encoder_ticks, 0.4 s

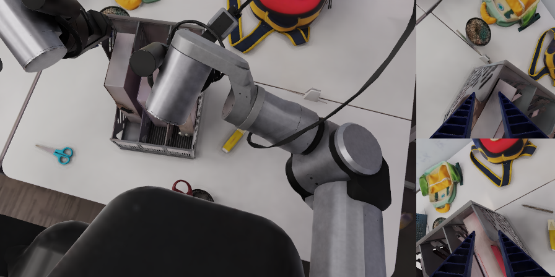R joints -84 -16 52 -90 -35 95 17, 481 89 306, 64 8 -76, -35 -85 -39, 39. L joints -41 71 -16 -116 61 91 3, 454 311 305, 50 7 -86, 62 -73 29, 39. Camera 141 -26 929, 23 6 -97, 26 -96 0
1090,1870,2645,1023,1647,3127,2244,39,1582,2852,1868,725,2737,3081,2087,39

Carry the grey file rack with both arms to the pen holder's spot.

1126,1870,2656,1012,1675,3107,2398,0,1623,2843,1873,719,2716,3048,1936,0
